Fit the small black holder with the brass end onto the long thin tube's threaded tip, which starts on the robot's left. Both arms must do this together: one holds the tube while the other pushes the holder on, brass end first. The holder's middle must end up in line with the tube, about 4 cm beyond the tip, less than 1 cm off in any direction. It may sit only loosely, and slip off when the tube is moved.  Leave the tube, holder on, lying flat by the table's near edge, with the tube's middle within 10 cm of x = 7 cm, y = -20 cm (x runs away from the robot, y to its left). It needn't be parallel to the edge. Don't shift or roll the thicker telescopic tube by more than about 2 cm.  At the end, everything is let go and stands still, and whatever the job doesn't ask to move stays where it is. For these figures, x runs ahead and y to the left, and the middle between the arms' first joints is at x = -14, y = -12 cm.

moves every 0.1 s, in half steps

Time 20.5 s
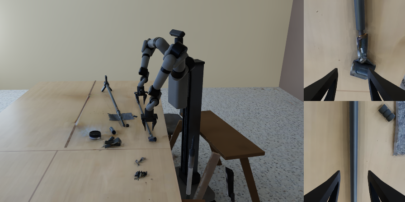C520 R478691757504598480401500483039e495584825 L494691642498600498600502508043e537565637

R494496498 L502498505
R495494490 L502500505
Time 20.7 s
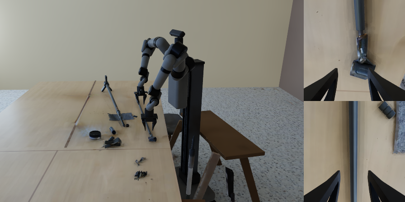C520 R478691758504598481401500483039e494583825 L494691642498600498600502508043e537565637

R501496492 L502500505
R501498492 L502500505
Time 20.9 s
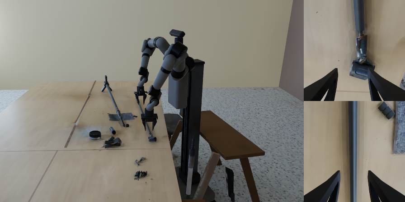C520 R478691757503598480401500483039e494583825 L494691642498600499600502509043e537565637

R502498494
R503498497
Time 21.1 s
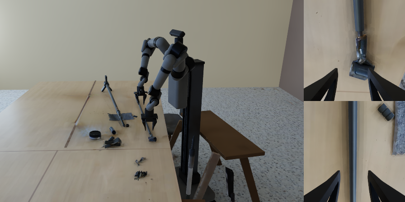C520 R478691757503598480402500482039e494583825 L494691642499600499600502509043e537565637

hold
hold
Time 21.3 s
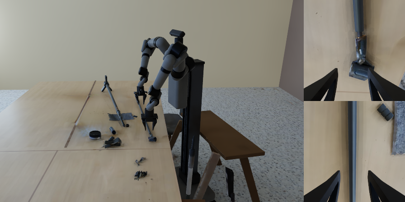C520 R477691757503598480402500482039e494583825 L494691642499600499600501509043e537565638

hold
hold
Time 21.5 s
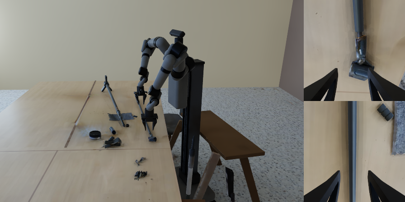C520 R477691757503598480402500482039e494583825 L494691642499600499600501509043e537565638

hold
hold
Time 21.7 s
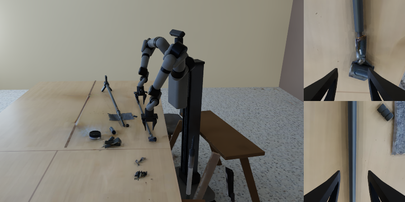C520 R477691757503598480402500482039e494583825 L494691642499600499600501509043e537565638

hold
hold
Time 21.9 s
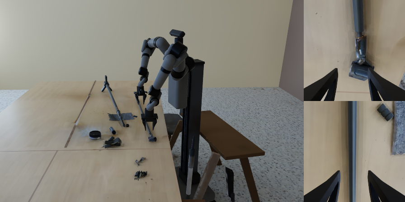C520 R477691757503598480402500482039e494583825 L494691642499600499600501509043e537565638

hold
hold
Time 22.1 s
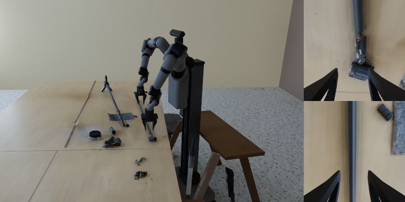C520 R477691757503598480402500482039e494583825 L494691642499600499600501509043e537565638

done
